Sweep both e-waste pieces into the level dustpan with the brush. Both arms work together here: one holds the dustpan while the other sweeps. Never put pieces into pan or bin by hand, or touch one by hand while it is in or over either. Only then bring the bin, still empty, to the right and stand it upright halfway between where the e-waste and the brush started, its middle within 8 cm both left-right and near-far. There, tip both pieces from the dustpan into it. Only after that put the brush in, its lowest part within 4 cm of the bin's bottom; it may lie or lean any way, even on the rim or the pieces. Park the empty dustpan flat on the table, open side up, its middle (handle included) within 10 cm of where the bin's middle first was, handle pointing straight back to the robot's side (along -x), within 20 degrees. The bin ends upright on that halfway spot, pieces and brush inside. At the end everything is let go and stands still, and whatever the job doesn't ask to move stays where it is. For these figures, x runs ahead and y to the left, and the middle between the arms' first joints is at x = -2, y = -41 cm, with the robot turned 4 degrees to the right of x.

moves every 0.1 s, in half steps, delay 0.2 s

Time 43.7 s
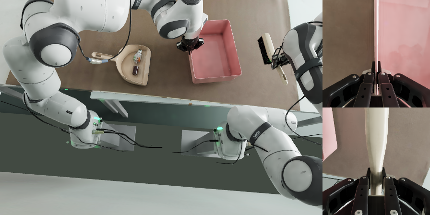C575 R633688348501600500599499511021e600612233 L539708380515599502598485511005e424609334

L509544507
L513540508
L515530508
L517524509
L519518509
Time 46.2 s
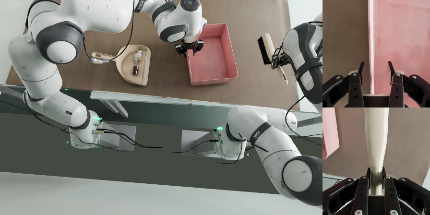C575 R633688348501600500599499511021e600612233 L540713382515599502598485511043e424610335

L397410486515534492500
L397450484515530494500
L389482483519534493500
L389498483520538489500
L381508485524544488505
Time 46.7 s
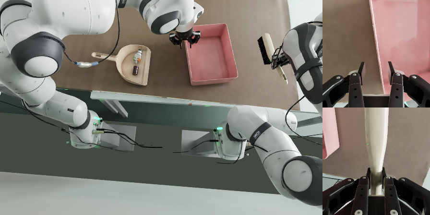C575 R633688348501600500599499511021e600612233 L531695381521598504597479492043e416602320

L372508492526544488505
L365506497530542487506
L367502495530542487500
L370502492531542485500
L374502488529544484500
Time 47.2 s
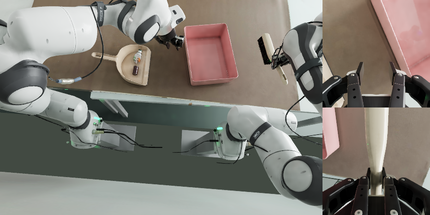C575 R633688348501600500599499511021e600612233 L514696380532595506588473460049e408597302

L376502489529544484500
L377502487529544484500
L379502487529542484500
L381500485527542484500
L383500484527544482505
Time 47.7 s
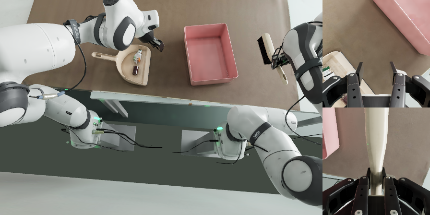C575 R633688348501600500599499511021e600612233 L497696379541591508571473434049e398597290

L385500482527544482505
L386500476525544482505
L389500473525544482500
L391498471523546479500
L395498470523546479500
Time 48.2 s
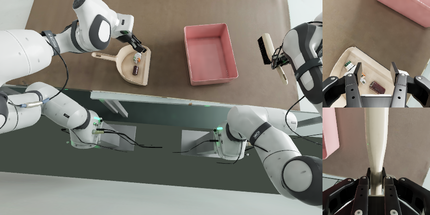C575 R633688348501600500599499511021e600612233 L478696379551586506545479413054e385599282

L397498470524546477500
L399498472525546480500
L399508474525544482505
L398514476525540484505
L412518478522532487500e477524456
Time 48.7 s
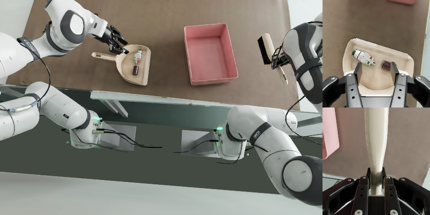C575 R633688348501600500599499511021e600612233 L458696377562579497511488401054e374602277

L422526482518524489500e490518460
L432530483515516492500
L440532485513512494500
L450532486511510496500
L457528487509508495500
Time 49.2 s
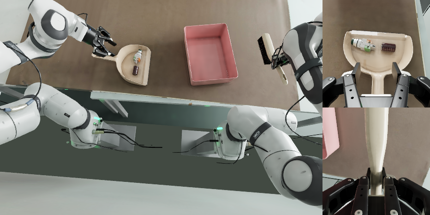C575 R633688348501600500599499511021e600612233 L445699376565575493495495400059e370604275

L469522489509506497500
L475522490507502497500
L477524492506502499500
L477526492
L475528492
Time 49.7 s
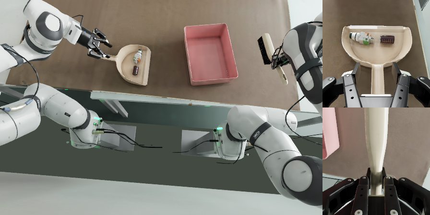C575 R633688348501600500599499511021e600612233 L440701376566574492492497400059e370604274

L475530494
L475530494e521494495
L479526495e519496495
L485522494
L491518493
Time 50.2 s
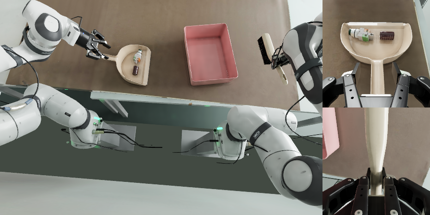C575 R633688348501600500599499511021e600612233 L437704376566575492491498400059e370604275

L493514493
L493514493
L493514493
L495512493
L499506496
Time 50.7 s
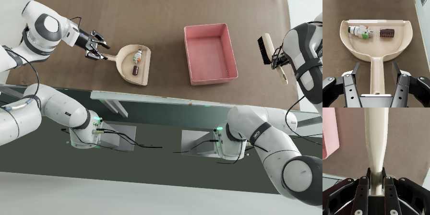C575 R633688348501600500599499511021e600612233 L436705376566575492490498400059e371604275

hold
L506498503
L505496505
L504496503
hold
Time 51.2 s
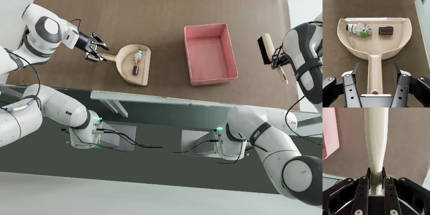C575 R633688348501600500599499511021e600612233 L435706375566575493490499400059e373604274

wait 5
L502516498
L504534499
L504534499
L502540498
L500542502
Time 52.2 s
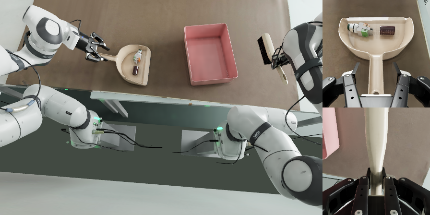C575 R633688348501600500599499511021e600612233 L436709375567574495492501400059e372604275

L499540506
L499540506
L499536506
L497528506
L497522506e518484537
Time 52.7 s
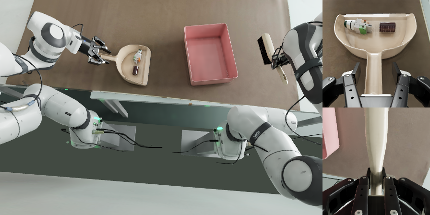C575 R633688348501600500599499511021e600612233 L436713374567574496492502400059e372603277

L497516506e517486533
L497514508
L495514507
L495512507
L495510507
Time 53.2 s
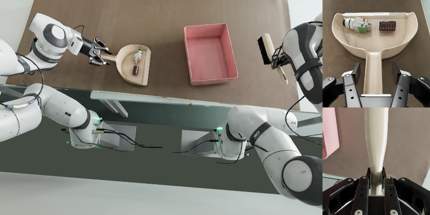C575 R633688348501600500599499511021e600612233 L437715374567574495491501400059e373602280

L495506509
L496502510
L499498506498500500460
L500498502498500498460
L500496498500500498460
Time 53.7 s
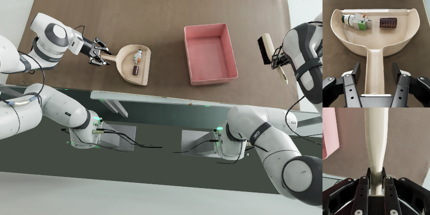C575 R633688348501600500599499511021e600612233 L436717375566575494491500400059e374601282

L501496496500502498460
L501496496500500498471
L501496496500500498471
L501496496500500498471
L501496496
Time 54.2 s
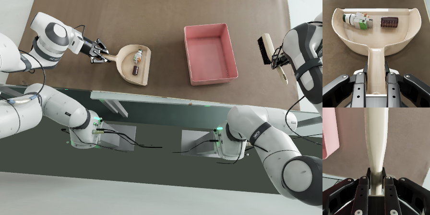C575 R633688348501600500599499511021e600612233 L436717375566575494491500400029e375600283

L501496496
L500496498
L500496498
L500492498499500492490
L498490498499500484490
L496488499497500477490
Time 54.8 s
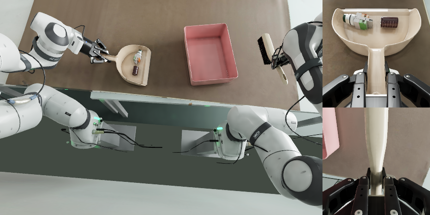C575 R633688348501600500599499511021e600612233 L436717375567574493491500400029e375600283

L495488503498498475490
L495490507498498475490
L496492510498500475490
L498496510497500479490
L498498512497502481490
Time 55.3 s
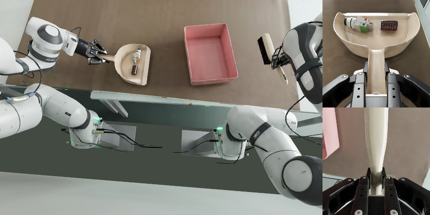C575 R633688348501600500599499511021e600612233 L434715374577564494491500400029e373601284

L502502512496502489490e511488546
L504504511497502495490
L504506511
L505506509
L505506509
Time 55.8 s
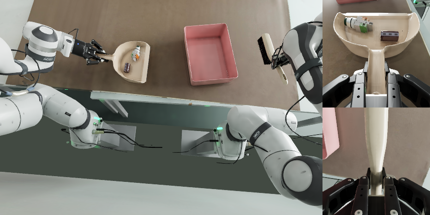C575 R633688348501600500599499511021e600612233 L433713374583555494492501400029e372600287

L505506507
L505506507
L505506505
L504504503
hold
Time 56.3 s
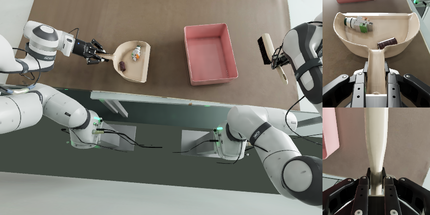C575 R633688348501600500599499511021e600612233 L434714375583555493491500400029e373600288

hold
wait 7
L514478498
L531460499500496500490
L559428499500494502490
L583402499499490506490
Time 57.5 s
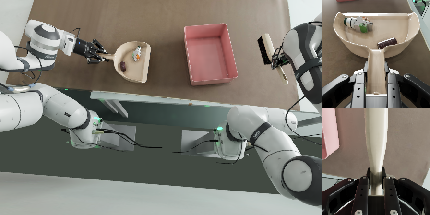C575 R633688348501600500599499511021e600612233 L435714375583556492490500400029e374600289

L599388499501488506490
L608384497503486509490
L602406494503486507490
L596430493503486507490
L590448496501486506490e496510473
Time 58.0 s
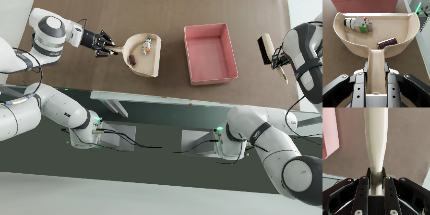C575 R633688348501600500599499511021e600612233 L451697376581558494493499400029e372602279

L561470497501488506490e502504484
L563480500501488506490
L570482505501488506490
L586482505501488508490
L572486505499490508490
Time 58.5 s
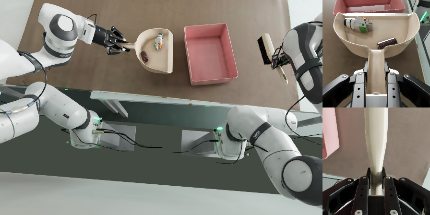C575 R633688348501600500599499511021e600612233 L467688375580560500499500400029e371604275

L576494508499490508490
L581500515499490508490
L593506516499488508490
L578508516497490508490
L583508515496490510490
